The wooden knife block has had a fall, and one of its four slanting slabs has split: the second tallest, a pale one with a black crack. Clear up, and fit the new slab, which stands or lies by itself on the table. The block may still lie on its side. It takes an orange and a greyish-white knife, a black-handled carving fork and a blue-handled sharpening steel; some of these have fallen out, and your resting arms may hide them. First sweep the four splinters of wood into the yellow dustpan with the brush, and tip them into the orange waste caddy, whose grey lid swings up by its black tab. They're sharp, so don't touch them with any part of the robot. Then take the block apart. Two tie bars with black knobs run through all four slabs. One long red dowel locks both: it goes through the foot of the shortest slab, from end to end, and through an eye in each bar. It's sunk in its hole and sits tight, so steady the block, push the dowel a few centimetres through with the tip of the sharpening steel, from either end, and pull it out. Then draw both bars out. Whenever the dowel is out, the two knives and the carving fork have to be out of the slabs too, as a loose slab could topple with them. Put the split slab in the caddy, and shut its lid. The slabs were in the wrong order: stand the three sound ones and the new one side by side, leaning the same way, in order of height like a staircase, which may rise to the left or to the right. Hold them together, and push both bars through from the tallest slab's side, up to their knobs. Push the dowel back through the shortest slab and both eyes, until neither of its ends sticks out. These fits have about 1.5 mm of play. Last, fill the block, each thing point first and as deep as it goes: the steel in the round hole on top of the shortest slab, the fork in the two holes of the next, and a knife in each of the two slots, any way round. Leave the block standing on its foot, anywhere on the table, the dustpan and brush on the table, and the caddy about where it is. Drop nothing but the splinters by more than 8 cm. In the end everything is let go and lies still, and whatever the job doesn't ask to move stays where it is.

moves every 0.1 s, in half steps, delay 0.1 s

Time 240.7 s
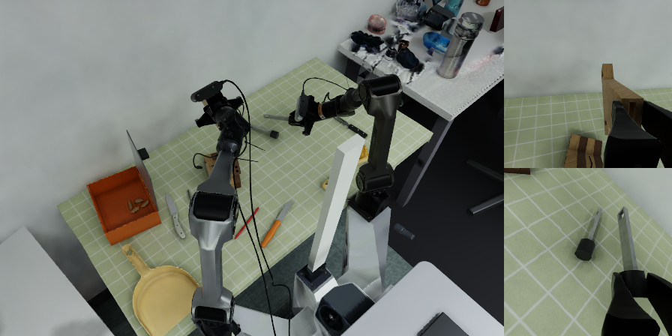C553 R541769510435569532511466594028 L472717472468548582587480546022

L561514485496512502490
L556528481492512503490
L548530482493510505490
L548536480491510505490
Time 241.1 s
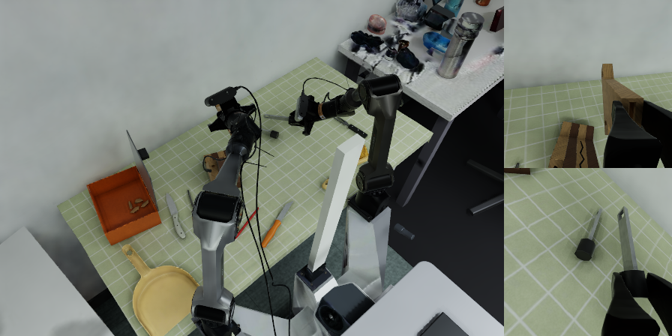C553 R541769510435569532511466594028 L481723470473552581590482541022

L548544480489510505490
L542544481489508505490
L540554477487508508490
L537558473485508508490
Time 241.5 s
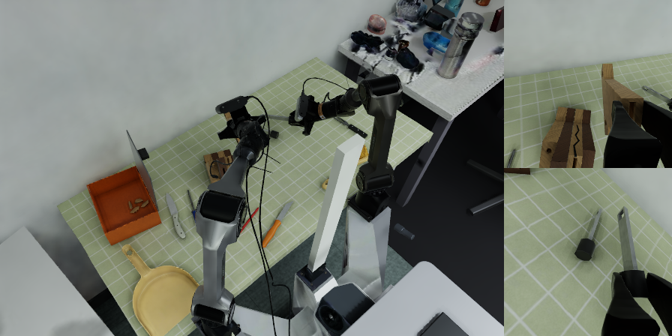C553 R541769510435569532511466594028 L488731468476557579592487537022

L533552474487508508490
L531554472485508508490
L532558468485508508490
L529552470487508508490
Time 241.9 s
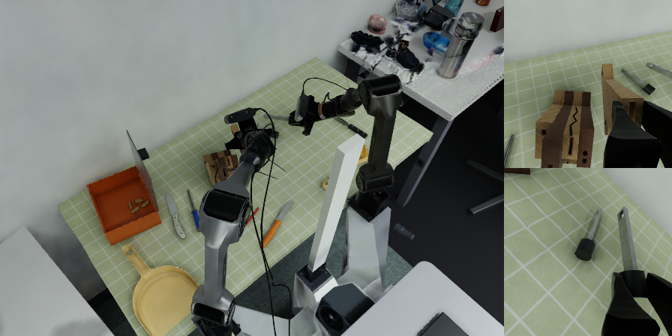C553 R541769510435569532511466594028 L494743463478564573594494534022

L527548471487506508490
L521540473489506507490
L517530478493504507490
L500520482497504506490
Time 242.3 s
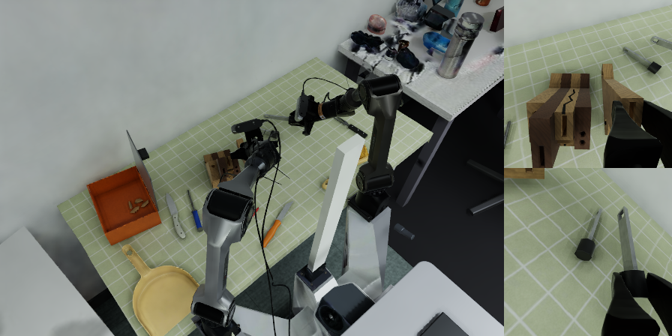C553 R541769510435569532511466594028 L497751459479569569595498531022

L488512487
L485504492
L485496496
L484490498
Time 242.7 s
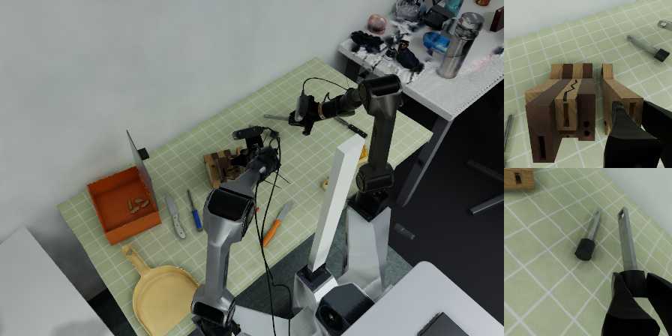C553 R541769510435569532511466594028 L497756456478571567595501530022

L484488498
L481488496
L481490494
L483488496
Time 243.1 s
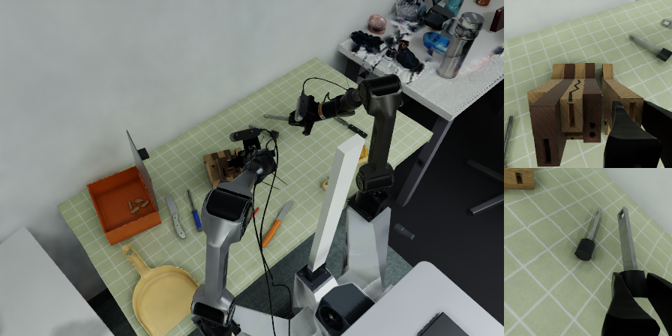C553 R541769510435569532511466594028 L495757456479570568596501529022

L487488495
L490488497
L490488497
L490488497
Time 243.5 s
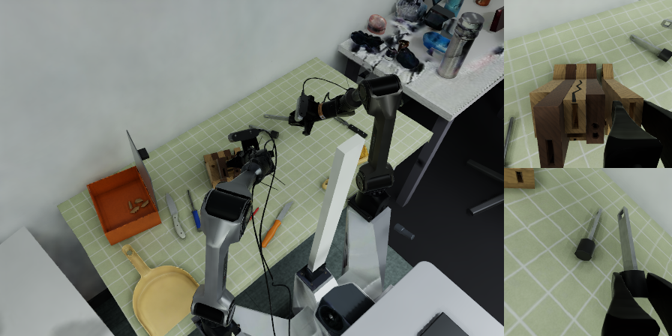C553 R541769510435569532511466594028 L494757456479570569596501529022

L492488497
L492488497
L492488497
L492488497
L492486497
L492488497
L494488497
L496488497
L496488497
L496488497
L496488498
L494482497
L492478497
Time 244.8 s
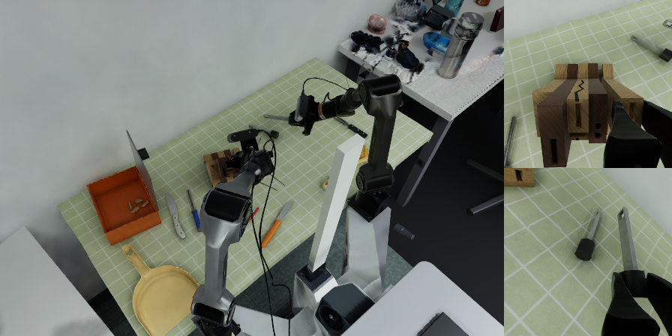C553 R541769510435569532511466594028 L494757456479570569596501529022

L492478499
L494480499
L494486497
L492486497
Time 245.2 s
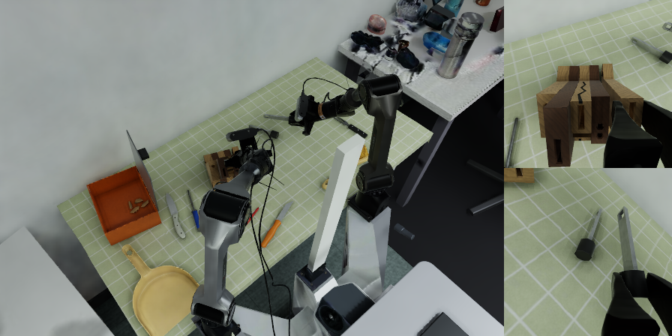C553 R541769510435569532511466594028 L493755456479569569596501529022

L489488495
L489490495
L492490497
L494490499
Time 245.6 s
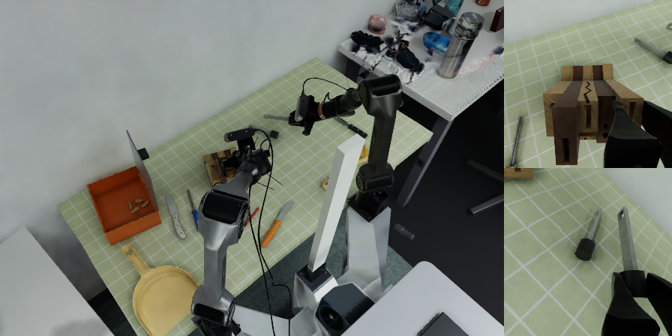C553 R541769510435569532511466594028 L491755455478569569595501530022

L496492498
L496492498
L496496498
L496498498
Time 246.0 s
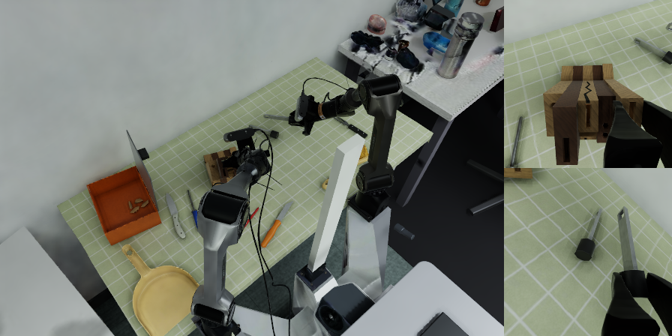C553 R541769510435569532511466594028 L491755455478569569596500529022

L496502498
L496502500
L496500500
L496500500
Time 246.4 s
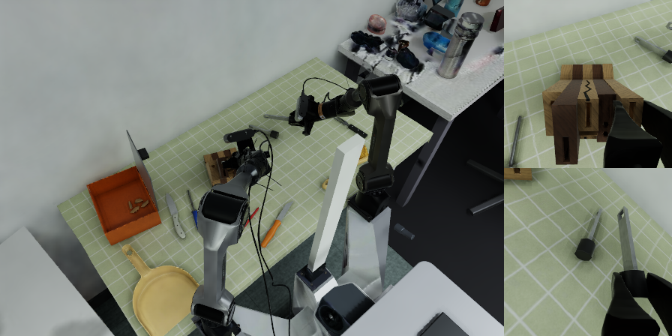C553 R541769510435569532511466594028 L491756455479569569596500529022

L496498500
L496498500
L496498500
L496498500
L496498500
L496498500
L496498500
L496498500
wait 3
L498502500
L498504500
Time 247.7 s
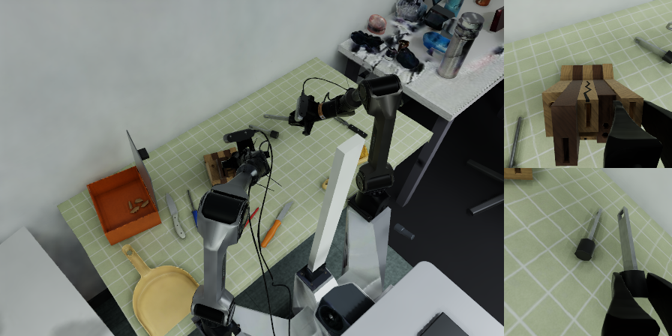C553 R541769510435569532511466594028 L491756455479569569596500529022

L498506500
L498508500
L498508500
L498508500
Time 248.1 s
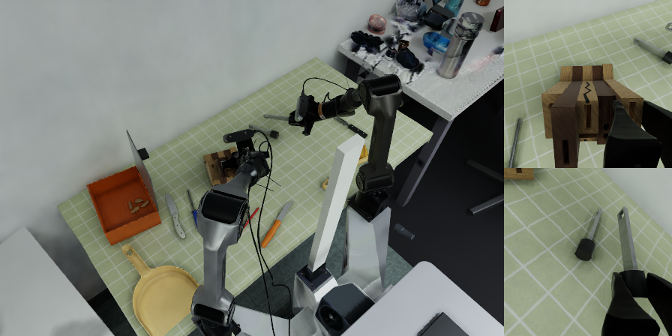C553 R541769510435569532511466594028 L491756455479568570596500529022

L500508500
L500506500
L500506498
L500508498
L500508500
L500508498
L500508498
L500508498
L500506498
L500508498
L500506498
L500508498
L502508496
L500508496
L500508496
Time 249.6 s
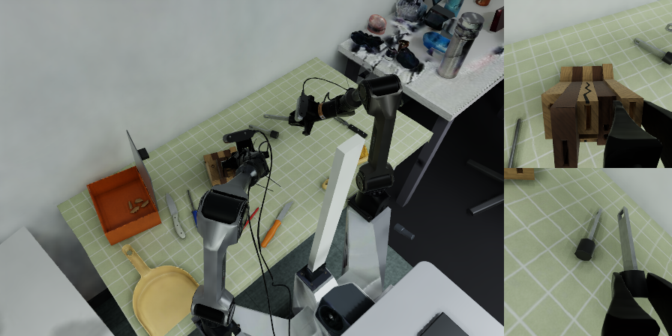C553 R541769510435569532511466594028 L491756455479568570596500529022

L502508496
L500508496
L500508496
L500508496
L500506496
L500508496
L500506496
L500506496
L500506498
L500506498
L500506498
L500504498
L502506498
L500506498
L500506498
L500506498
L500506498
L500506498498498498516
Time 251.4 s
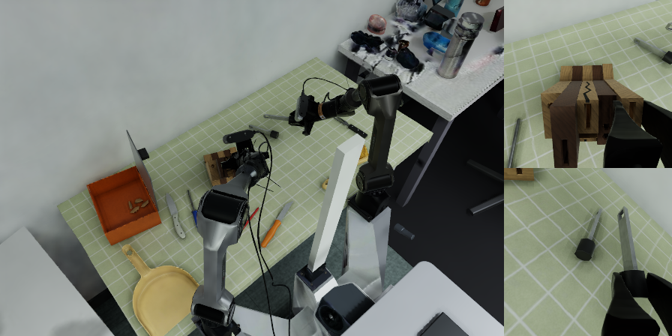C553 R541769510435569532511466594028 L491756455479568570596500529022

L500506498498498498516
L502504498498500500511
L506504497
L508504497
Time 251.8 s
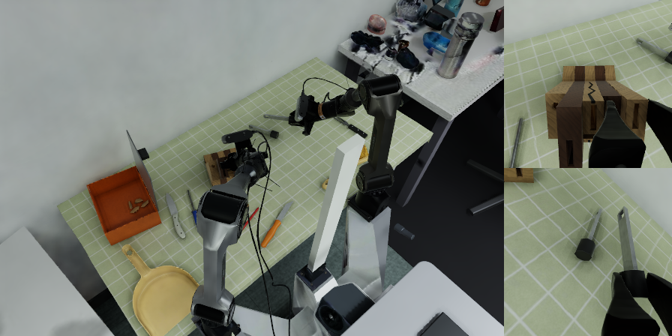C553 R541769510435569532511466594028 L490756455478568570596500529036

L508504497
L508504497
L508504497
L508504497
L508504497
L508504497
L508504497
L506504497
L506504497
L506504497
L506504497
L506504497
L506504497
L504504498
L504504500
L504504500
L504502500
L504502500
L504502500
L504502500
L504502500
L504502500
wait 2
L510484481
L515464462
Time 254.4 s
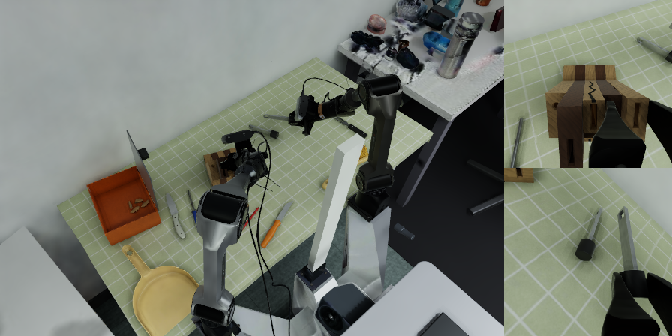C553 R541769510435569532511466594028 L490757455478568570596500529036

L490438449498500498500
L463418448
L451444458
L450476470
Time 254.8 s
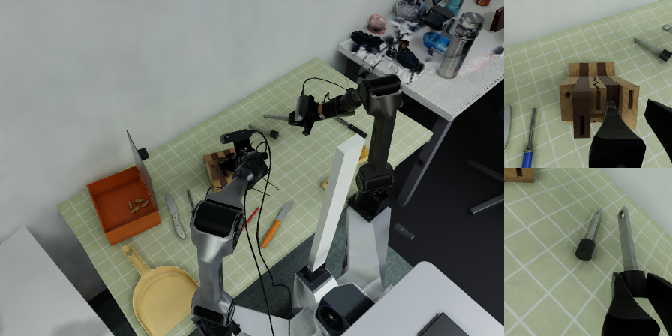C553 R541769510435569532511466594028 L488748448479569569596500529036

L459502479
L472506487
L481500494
L486496498
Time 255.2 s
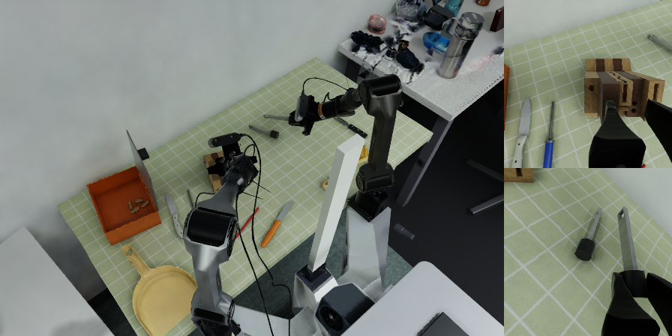C553 R541769510435569532511466594028 L481748443477571567595502531036

L486494498
L486494498
L486494498
L490492499
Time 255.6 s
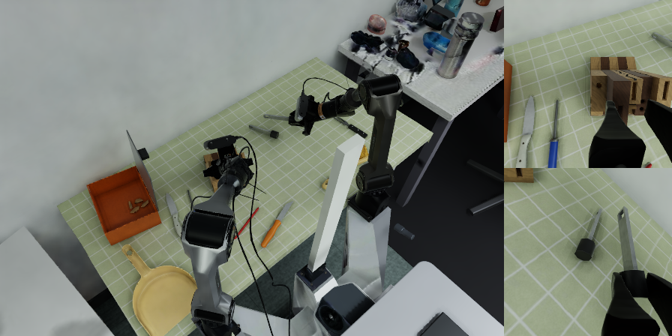C553 R541769510435569532511466594028 L478749442478571567595501531036

L494490501
L498488504
L500490504
L502490504
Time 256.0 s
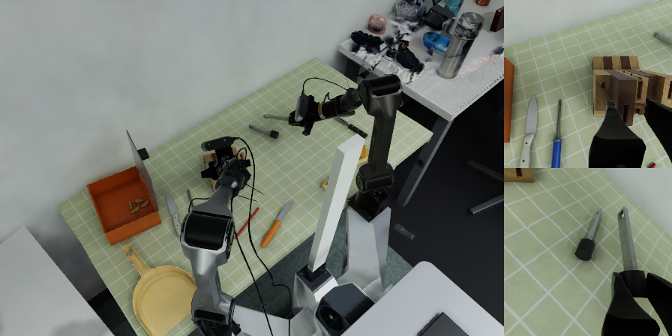C553 R541769510435569532511466594028 L477749441478571567595501531036

L502490504
L503488506
L503488506
L503488506
L503488506
L501488506
L501490506
L500494504
L500494502
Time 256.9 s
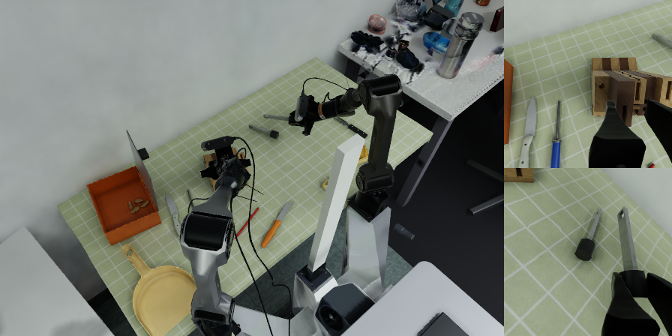C553 R541769510435569532511466594028 L477749441479570568595500530036

L500494502
L500494502
L500496502
L500496502
L500496502
L500496502
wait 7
L499510512
L498516520
L499522526500498502500
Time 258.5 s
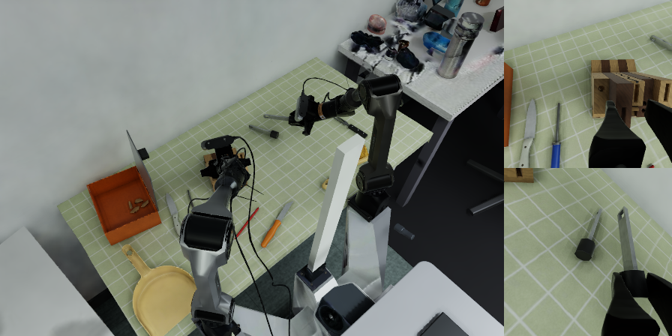C553 R541769510435569532511466594028 L477748442479569569596500529036

L501524522
L500524518
L498522516
L498522516
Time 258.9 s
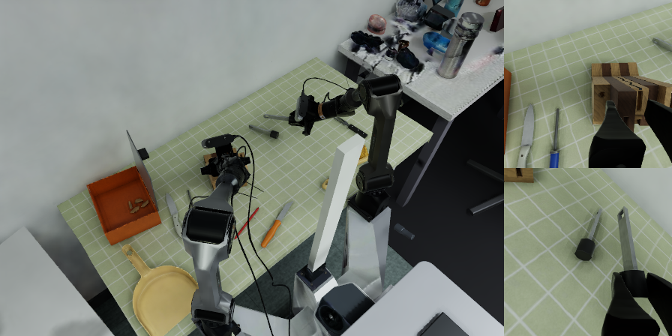C553 R541769510435569532511466594028 L476750445478569569596501529036

L498524516
L498524516
L497520512
L499516508
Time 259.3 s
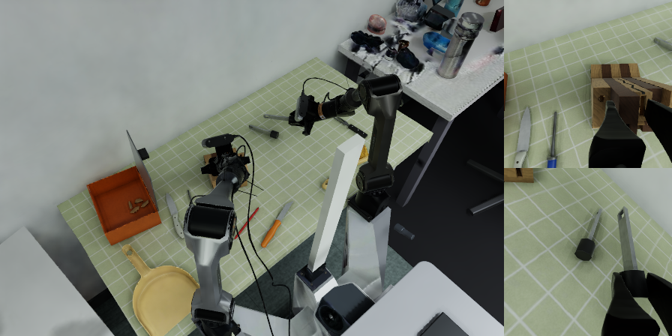C553 R541769510435569532511466594028 L476752447478569569596501529036

L500512504
L500512504
L500512504
L500512502
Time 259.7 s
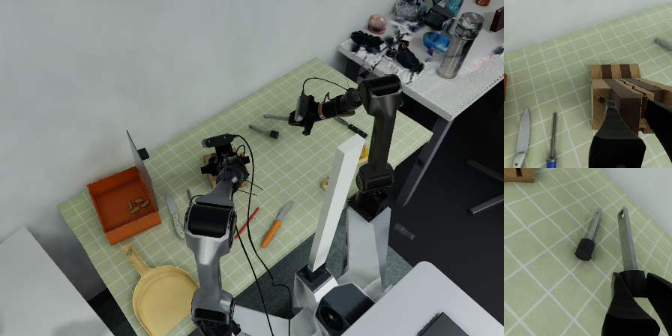C553 R541769510435569532511466594028 L476753448478569569596501529036

L500510502
L500510502
L500510502
L500510502
L500510502
L500510502
L500508500
L500504500
hold
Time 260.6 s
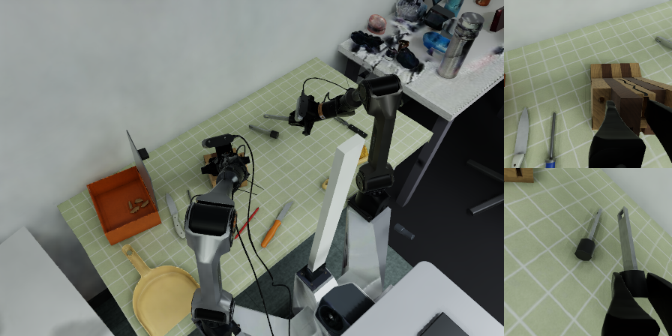C553 R541769510435569532511466594028 L476754448478569569596501529036

hold
L500504500500500498475
L500504500500500498475
L500502500500500500487
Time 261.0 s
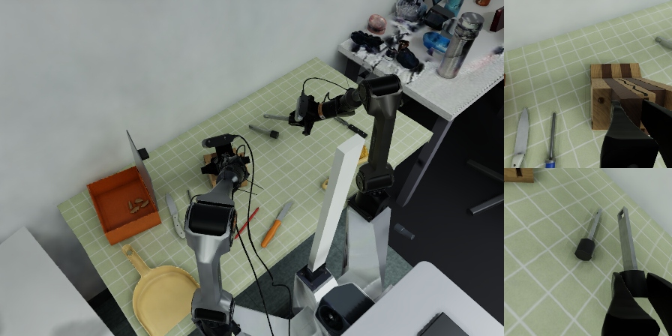C553 R541769510435569532511466594028 L476754448478569569596501529024

L500502498500500500490
L500502498500500498490
L500504498500500498490
hold
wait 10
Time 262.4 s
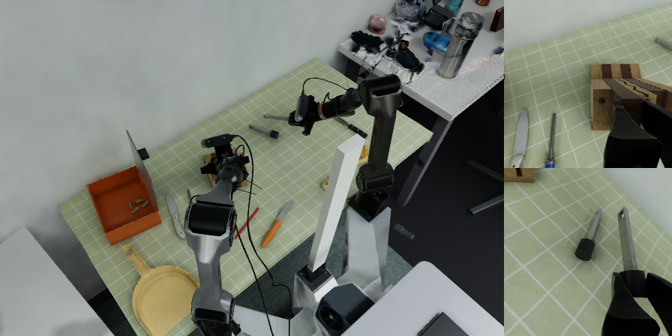C553 R541769510435569532511466594028 L476754448478569569596500530022

L502490500
L502478500
L496462515
L489448529
L483436546
L481430559
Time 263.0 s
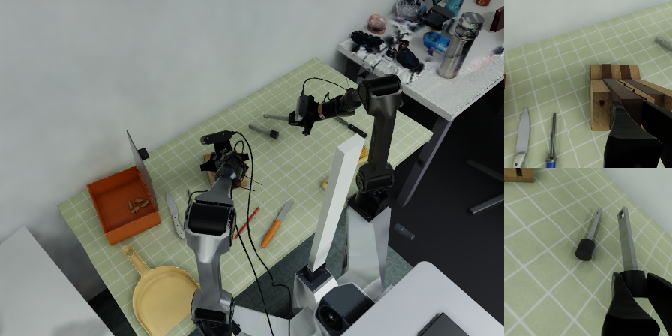C553 R541769510435569532511466594028 L475751450479571567595500530022

L481430563504500503490
L481430563504500503490
L481430561
L481430561
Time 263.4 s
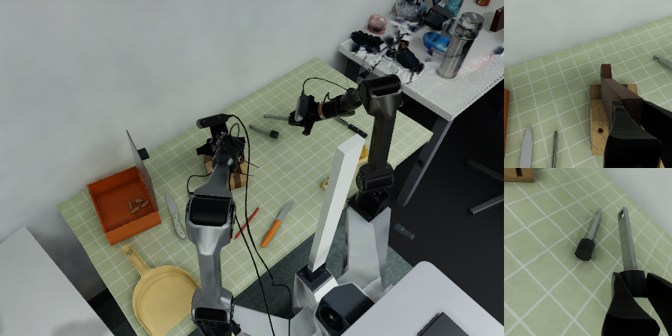C553 R541769510435569532511466594028 L472744459478571567595500531022

L484436552
L487442544
L500444530508502501490
L511442521512502501490
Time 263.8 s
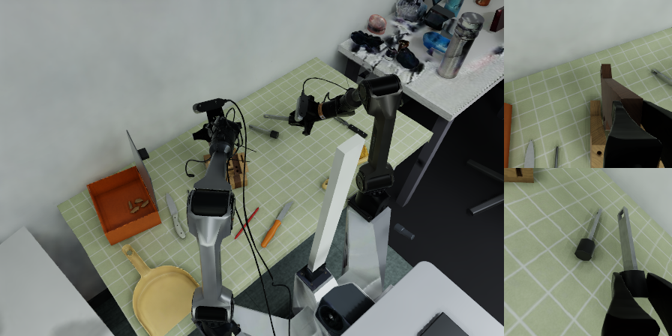C553 R541769510435569532511466594028 L470738467478571567595500531022

L530416516520502500490
L549390518530502496490
L570372516535502494490
L580362510539502493490
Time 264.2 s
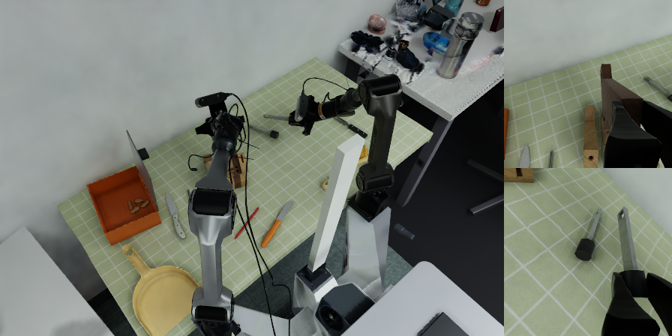C553 R541769510435569532511466594028 L475730470479566572595496531022

L585390500532502494490
L588422491525500493490
L569448488518500496490
L556480483508500499490
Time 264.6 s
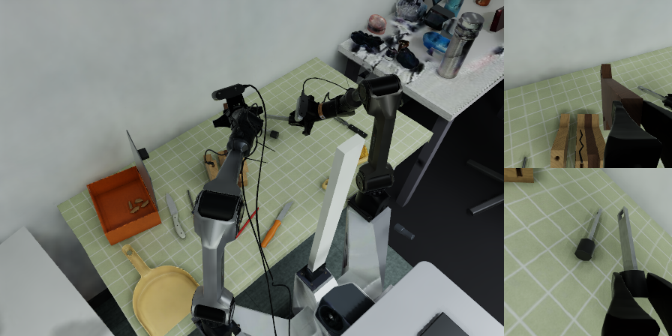C553 R541769510435569532511466594028 L490722470482559579595489530022

L546506480502500502490
L538512481500500502490
L536524480496500502490
L534534480495502505490
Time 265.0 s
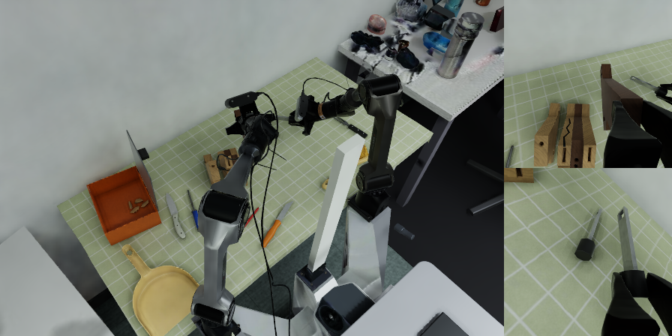C553 R541769510435569532511466594028 L496728467482561577595490531022

L530534480495502507490
L528544478493502509490
L525546477491502509490
L524538479493502509490
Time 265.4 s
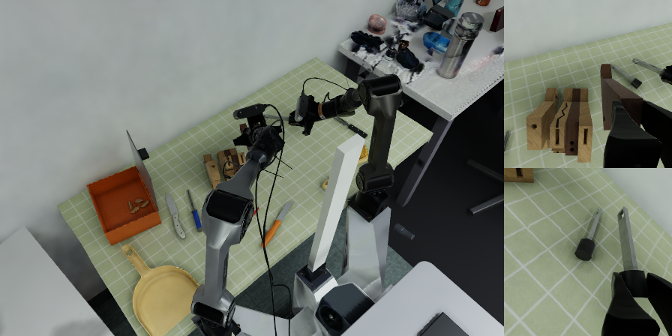C553 R541769510435569532511466594028 L500738462481565573595494531022

L520534479493502509490
L516528482495502507490
L512520484497502506490
L499510490
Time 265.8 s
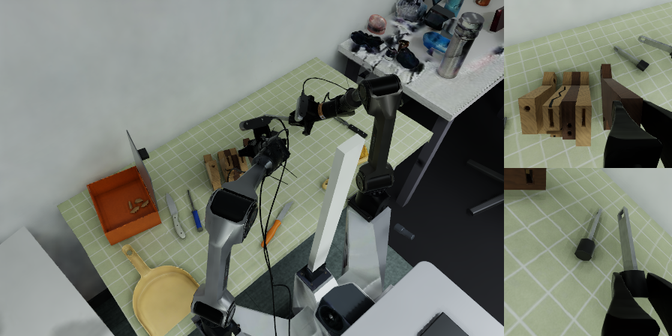C553 R541769510435569532511466594028 L503747458479570569595499530022

L489500495
L488490501504502503490
L487482506506502503490
L485476506508502501490
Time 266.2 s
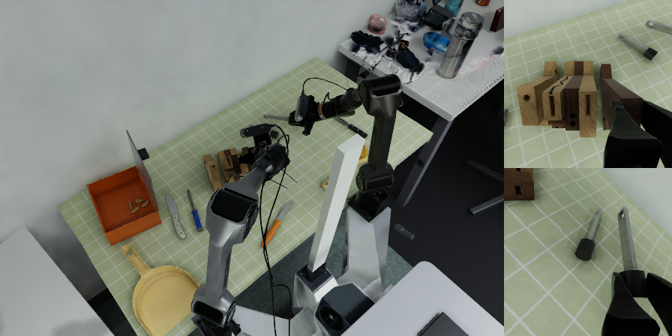C553 R541769510435569532511466594028 L503752455478572566595501530022

L482476504508500501490
L480478502508500501490
L478480503506500503490
L480480504506498503490
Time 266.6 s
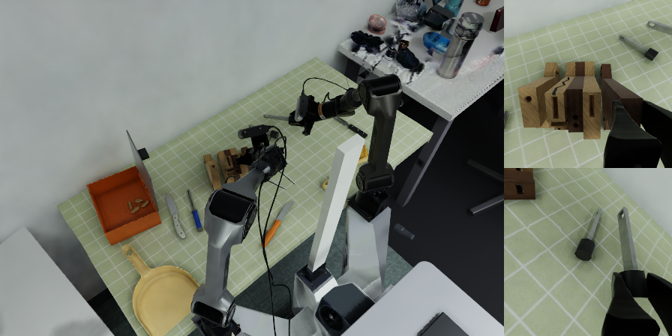C553 R541769510435569532511466594028 L501753455480571568596500529022

L484478504504498503490
L488478503
L488476503
L488476503
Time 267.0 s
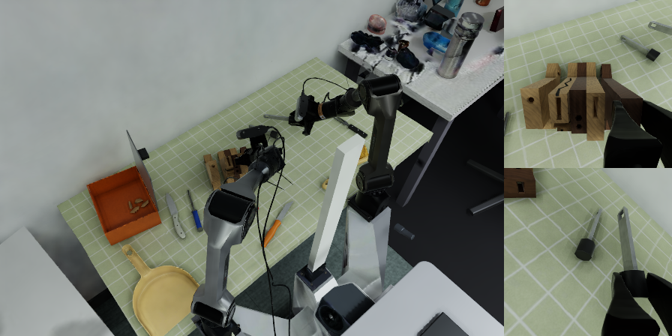C553 R541769510435569532511466594028 L500753455479570568596500529022

L490476503
L490476503
L490478503
L490478503
L490476503
L490476503
L490478503
L490476503
L490476503
L490476503
L490476503
L490478503
L492478503
L497480504
L498480504
L498480504
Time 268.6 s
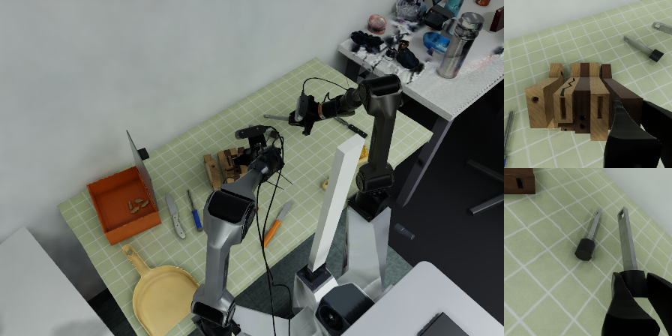C553 R541769510435569532511466594028 L499753455478570567595501530022

L500480504
L500480504
L500482504
L500486504
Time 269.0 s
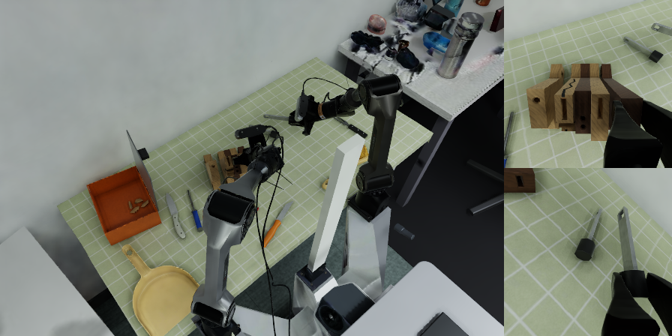C553 R541769510435569532511466594028 L499752455478570568595501530022

L500486504
L498488504
L495490505506502501490
L493492505506502501490
L493492505506502499490
L497494506506502499490
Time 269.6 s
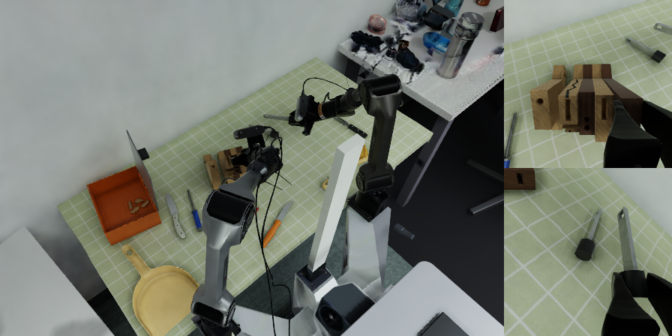C553 R541769510435569532511466594028 L498752455477570568595502530022

L498496504506502499490
L500498504
L500500504
L500500504
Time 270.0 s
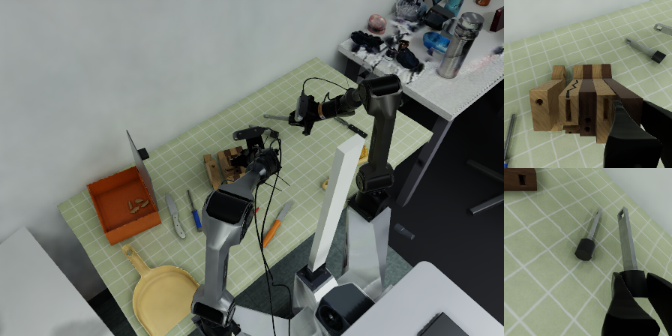C553 R541769510435569532511466594028 L497753455478569569596501529022

L501502506
L501500506
L500500504
L500500504
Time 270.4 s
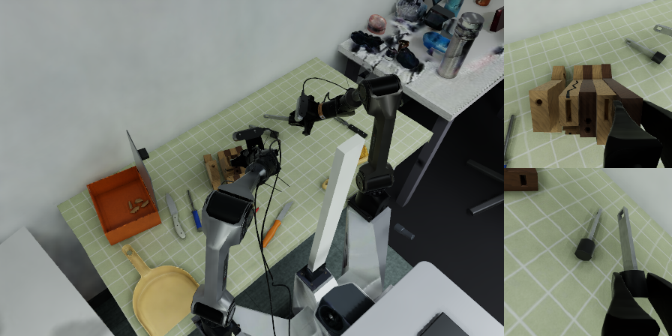C553 R541769510435569532511466594028 L497754455478568570596501529022

hold
hold
hold
hold
hold
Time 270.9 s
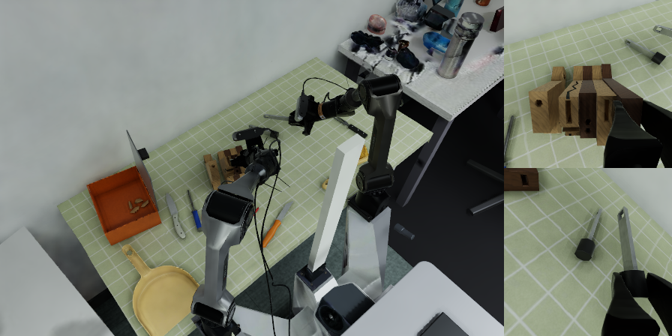C553 R541769510435569532511466594028 L497753455478568570596501529022

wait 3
L502500500
L502498498498498498490
L503498496
L503498496
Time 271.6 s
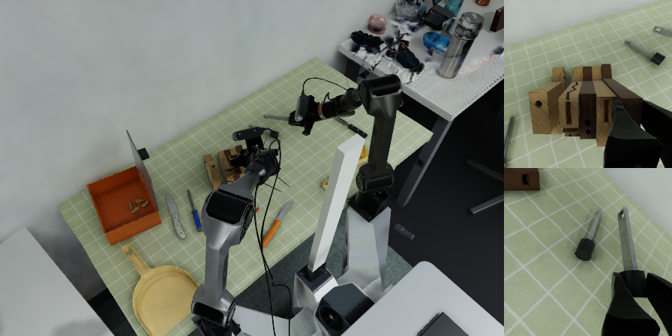C553 R541769510435569532511466594028 L497753456478568570596501529022

L502496498
L500496498
L500498498
L500500498
L500502498
L498506498
L498506498
L500506498
L500504498
